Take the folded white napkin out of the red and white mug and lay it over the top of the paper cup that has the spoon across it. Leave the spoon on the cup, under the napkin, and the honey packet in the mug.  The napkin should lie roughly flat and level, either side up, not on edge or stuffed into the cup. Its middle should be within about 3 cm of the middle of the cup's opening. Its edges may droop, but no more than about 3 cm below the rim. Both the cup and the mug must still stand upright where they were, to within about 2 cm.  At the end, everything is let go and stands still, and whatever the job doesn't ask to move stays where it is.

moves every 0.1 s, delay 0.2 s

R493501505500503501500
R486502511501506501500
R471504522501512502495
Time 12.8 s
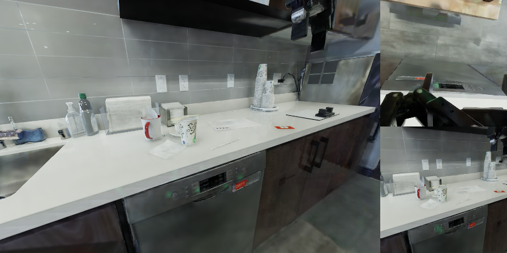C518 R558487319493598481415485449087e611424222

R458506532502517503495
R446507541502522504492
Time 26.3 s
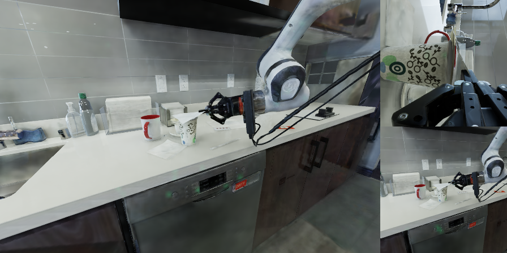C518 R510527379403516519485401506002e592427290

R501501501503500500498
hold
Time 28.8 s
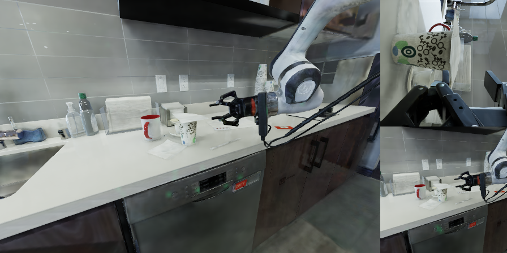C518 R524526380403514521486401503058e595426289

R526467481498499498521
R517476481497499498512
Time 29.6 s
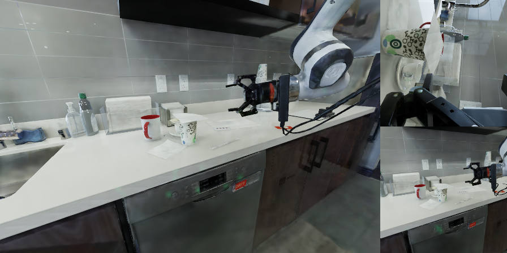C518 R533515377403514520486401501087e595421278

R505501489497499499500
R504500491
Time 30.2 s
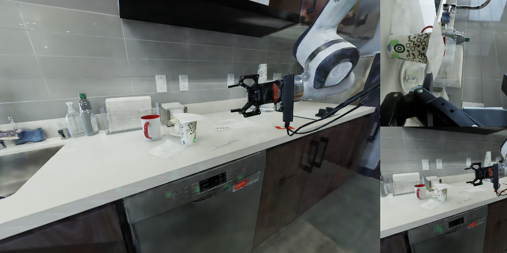C518 R535515375403515519485401503087e595421277

hold
R500501502
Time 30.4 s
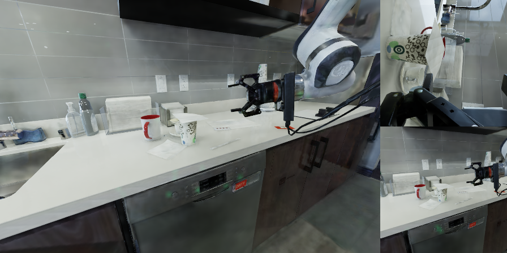C518 R534515374403515519485401503087e595421276

R500501502
R500501502
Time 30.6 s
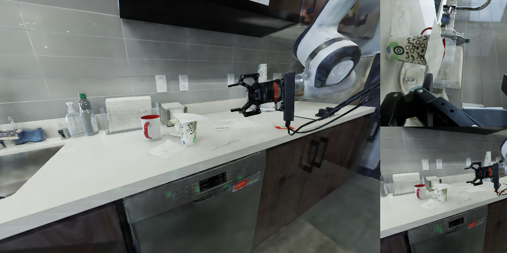C518 R534515374403515519485401503087e595421276

R500501502
R500501502
R500501502
R500501502
R500501502
R500501502
R500501502
R500501502
R500501502
R500501502
R500501502
R500501502
R500501502
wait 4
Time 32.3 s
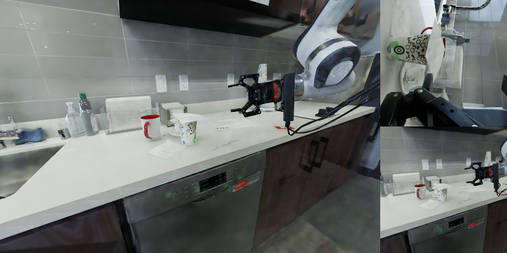C518 R534515375403515519485401503087e595421276

hold
hold
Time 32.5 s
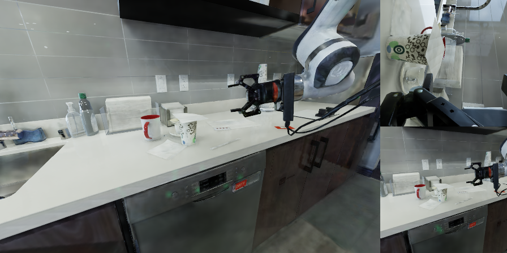C518 R534515375403515519485401503087e595421276

hold
hold
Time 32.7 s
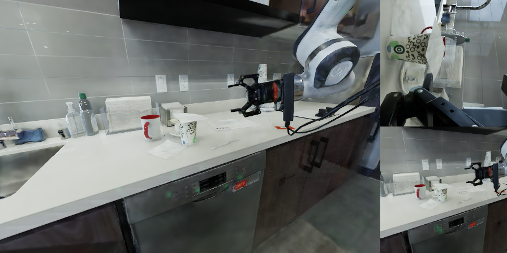C518 R534515375403515519485401503087e595421276

done
